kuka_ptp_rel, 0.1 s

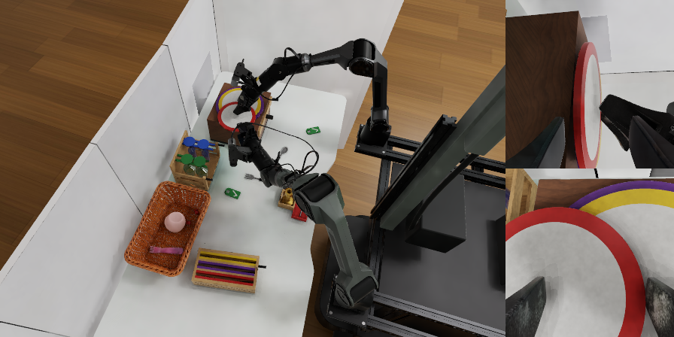R joints 5 111 -80 15 29 -8, 503 -225 163, 55 21 -81, 11 -98 -18, 67. L joints -42 131 -77 7 -41 -88, 458 -112 164, 68 -72 -15, 4 -16 99, 46. Camera 206 568 1107, 15 -50 -85, -96 -29 0

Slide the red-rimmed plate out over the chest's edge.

R: GRIP(67.3)
L: PTP_REL {A1 0.17, A2 1.77, A3 -0.16, A4 -0.43, A5 -4.15, A6 -1.03}
